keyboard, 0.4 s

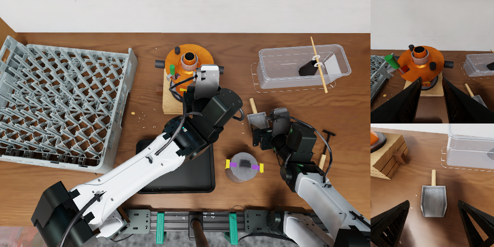R 273 720 247, -15 62 77, 98 0 19, 89. L 46 538 305, 2 43 90, 100 -1 -2, 36. Camera 789, 0 94 33, 100 0 0

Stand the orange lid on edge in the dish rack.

L> d1 f6 w19 x1
